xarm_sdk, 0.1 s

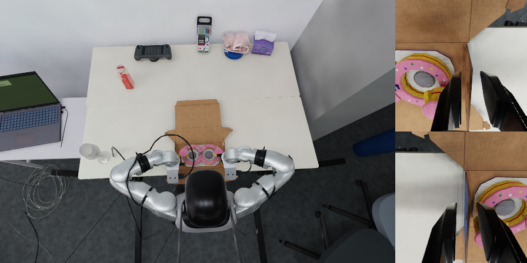R 187 -115 78, 2 -1 -100, 1 100 -1, 19. L 183 125 76, 1 1 -100, -1 100 1, 20. Camera 34 27 1016, 31 -1 -95, -4 -100 0
right.set_servo_cartesian([186.8, -115.0, 77.9, -179.3, 0.9, 179.4])
right.set_gripper_position(198)
left.set_servo_cartesian([182.9, 124.8, 75.7, 179.4, 0.3, -179.2])
left.set_gripper_position(205)

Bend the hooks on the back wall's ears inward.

right.set_servo_cartesian([184.4, -113.7, 103.0, -179.5, 0.2, 178.7])
right.set_gripper_position(207)
left.set_servo_cartesian([183.5, 122.8, 101.9, 179.8, 0.0, -177.3])
left.set_gripper_position(211)
